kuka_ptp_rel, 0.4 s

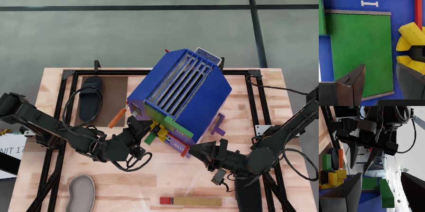R joints 40 73 42 29 56 -87, -104 -98 300, 29 96 -2, 4 1 100, 42. L joints -20 86 59 -3 -56 63, -7 42 246, 60 -74 -29, -20 21 -96, 34. Camera -299 -2 1020, 43 1 -90, 1 -100 -1

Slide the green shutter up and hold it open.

R: PTP_REL {A1 -0.48, A2 -0.85, A3 0.14, A4 -0.43, A5 0.05, A6 -2.26}
R: GRIP(41.5)
L: PTP_REL {A1 0.55, A2 -0.96, A3 -0.63, A4 0.24, A5 -0.19, A6 2.36}
L: GRIP(34.1)
